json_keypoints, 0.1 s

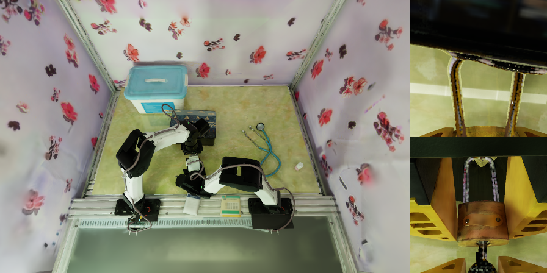R 231 53 37, 96 10 -26, 12 -99 6, 15. L 265 56 41, 8 -2 -100, 12 -99 3, 29. Camera -165 -3 950, 50 -1 -87, -1 -100 0
{"right": {"points": [115.7, 40.6, 68.3, 228.7, 69.9, 35.5, 232.9, 35.3, 37.7]}, "left": {"points": [255.1, 57.8, 160.2, 267.6, 31.1, 41.3, 261.5, 79.9, 39.9]}}

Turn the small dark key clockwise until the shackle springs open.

{"right": {"points": [114.9, 38.3, 67.6, 228.4, 63.9, 35.0, 231.7, 37.3, 36.6]}, "left": {"points": [255.2, 57.8, 160.2, 266.9, 37.6, 41.1, 262.4, 73.6, 40.1]}}
